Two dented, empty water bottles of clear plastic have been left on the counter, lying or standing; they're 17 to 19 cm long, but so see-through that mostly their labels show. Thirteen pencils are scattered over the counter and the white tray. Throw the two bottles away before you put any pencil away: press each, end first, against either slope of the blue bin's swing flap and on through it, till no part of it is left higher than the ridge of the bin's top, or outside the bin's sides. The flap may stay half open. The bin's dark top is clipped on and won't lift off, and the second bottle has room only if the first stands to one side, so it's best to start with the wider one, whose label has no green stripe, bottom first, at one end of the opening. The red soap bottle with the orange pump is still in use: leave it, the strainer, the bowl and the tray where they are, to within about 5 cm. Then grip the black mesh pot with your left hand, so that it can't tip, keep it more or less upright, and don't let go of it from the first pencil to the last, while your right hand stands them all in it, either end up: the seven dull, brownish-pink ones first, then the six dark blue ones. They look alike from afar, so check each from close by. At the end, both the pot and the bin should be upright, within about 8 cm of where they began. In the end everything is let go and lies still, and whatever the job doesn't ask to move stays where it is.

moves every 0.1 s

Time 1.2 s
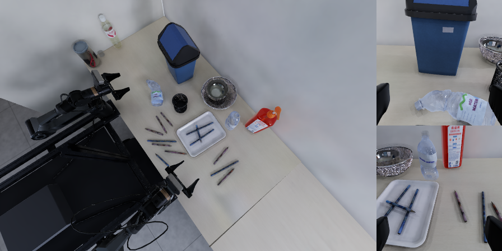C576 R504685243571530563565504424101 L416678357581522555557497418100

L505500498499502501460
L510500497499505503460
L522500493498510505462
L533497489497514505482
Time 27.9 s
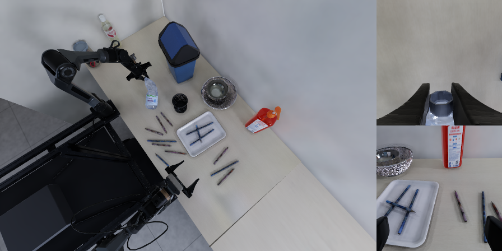C576 R504685243571530563565505424101 L436705379532594507585468541022

L502460497523508494490
L503459497523508493490
L503459497523508491490
L504458497523507490490
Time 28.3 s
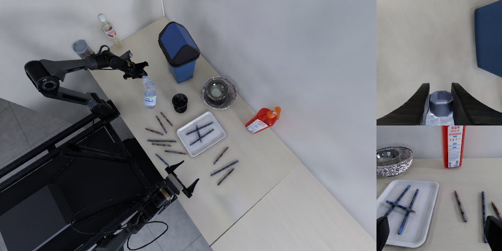C576 R504685243571530563565505424101 L437693377541587526586453522022

L505457497523507489490
L506455498522507488490
L506454498522507487490
L506452498522507486490
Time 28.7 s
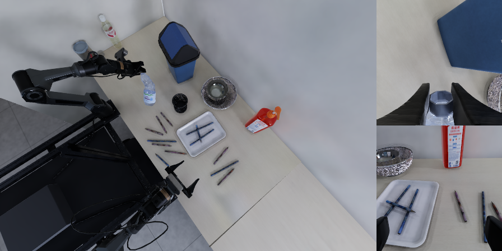C576 R504685243571530563565505424101 L439681375555573540580440501022

L507451497522507485490
L507449497521507485490
L508448498521507485490
L508447498520507485490
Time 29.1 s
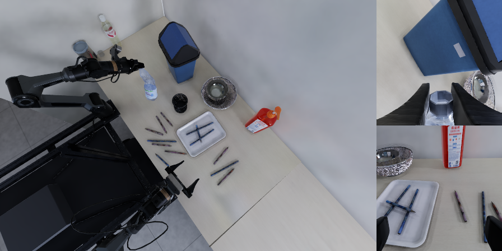C576 R504685243571530563565505424101 L441667373568554549569431480022

L508446498520507484490
L508445497520506485490
L509445498520506486490
L509444498519506486490
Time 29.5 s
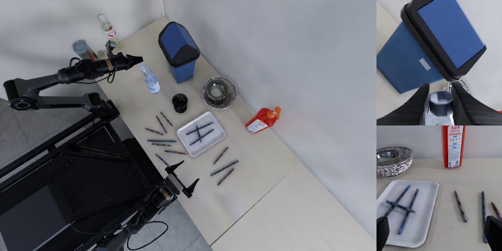C576 R504685243571530563565505424101 L444653373578535552558428461022

L510440499519506485490
L511437498519506485490
L510437500520506487490
L509438502520505489490
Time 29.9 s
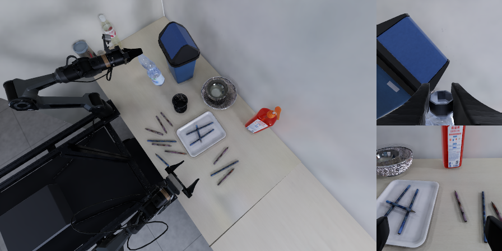C576 R504685243571530563565505424101 L448637372585514550545430444022

L509441505520505491490
L509443507519505492490
L511445509518505494490
L512447509517506496490
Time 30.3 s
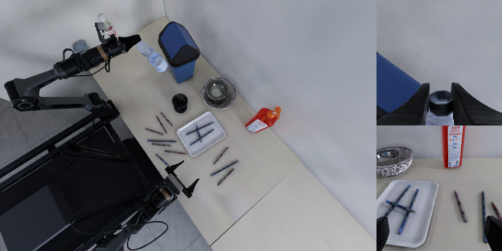C576 R504685243571530563565505424101 L452621374588497548537441428022

L513450510518506498490
L513454511518506500490
L512459512516505501490
L512464512514505502490
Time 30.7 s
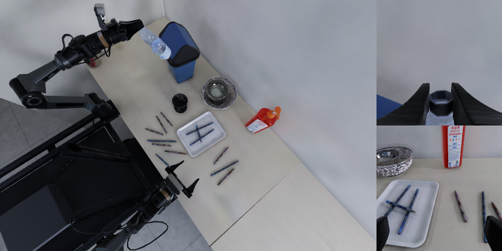C576 R504685243571530563565505424101 L458610378591491540532455416022

L509475510511504503490
L506482508508503503490
L504486507506502503490
L502487507505501502490
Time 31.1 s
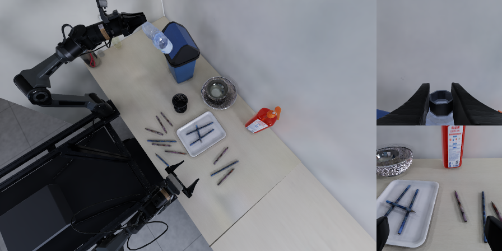C576 R504685243571530563565505424101 L461606380594492534529464412022

L501489507504500501490
L501490506503500501490
L500490505
L498490504
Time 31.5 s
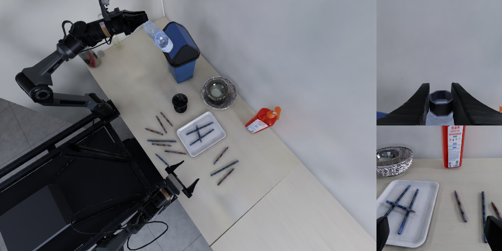C576 R504685243571530563565505424101 L462606380595494532528466410022

L497490504
L496490504
L496490504
L496490504
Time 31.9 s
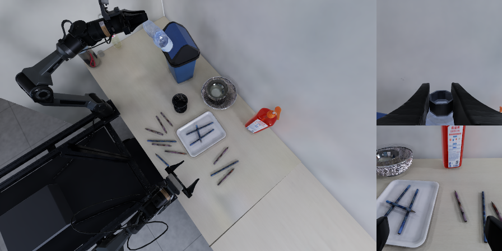C576 R504685243571530563565505424101 L462605381594494532529467410022

L497492503
L498495502
L499498501
hold
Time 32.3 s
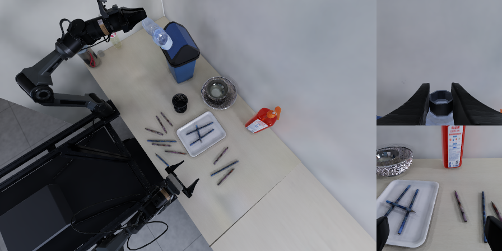C576 R504685243571530563565505424101 L461604381594493533529467410022

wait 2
L503503501
L505506503
L510512506
L513517509
L516523510
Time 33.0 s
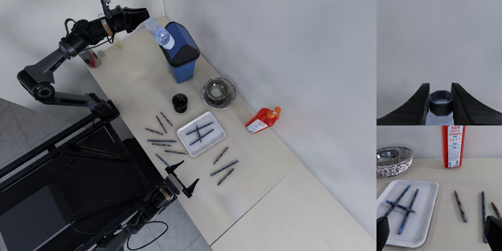C576 R504685243571530563565505424101 L464606383594492532528468410022

L517526512
L516529513
L514532514
L511536514499498501490
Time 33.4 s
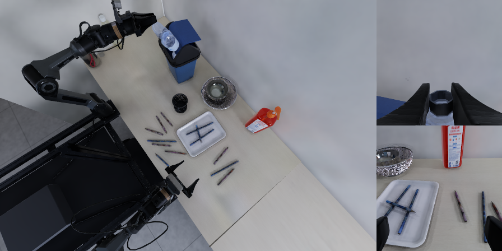C576 R504685243571530563565505424101 L469614388594492534530467410022

L509540514
L509540512
L508539511
L509537511
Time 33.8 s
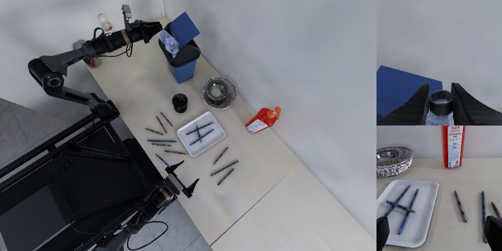C576 R504685243571530563565505424101 L472628392594495534531467411022

L509536511
L510536510499501500490
L510536508499500501490
L512536505498500502490
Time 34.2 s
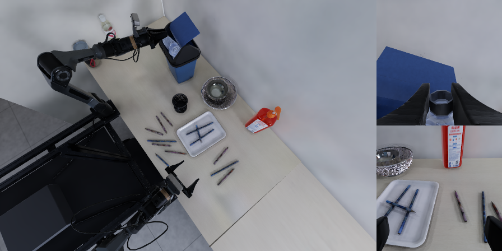C576 R504685243571530563565505424101 L475639396594495534531467411022

L513535502498500503490
L513539499497500505490
L513547499495500508490
L513554498492499511490
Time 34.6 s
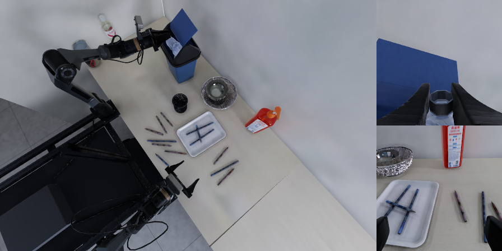C576 R504685243571530563565505424101 L479640395594491532528471409022

L513561498490498513490
L511562500489498514490
L508563502488497515490
L504561504488497515530
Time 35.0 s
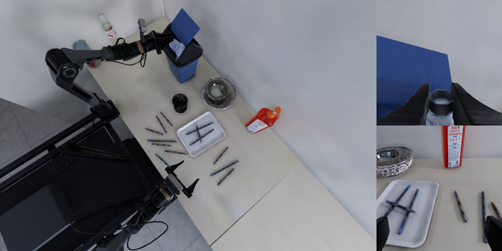C576 R504685243571530563565505424101 L482642393595491530527471408025

L502560506488497515530
L501557506488496514524
L499526500494499506505
L500507497
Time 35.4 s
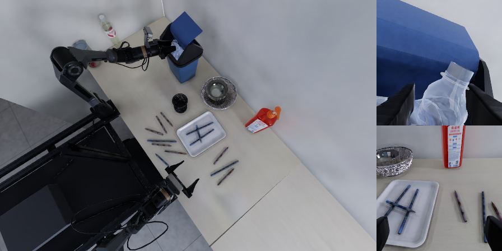C576 R504685243571530563565505424101 L482657395594507534534466413051

L500504496
L500505496
L500504497
L500501498
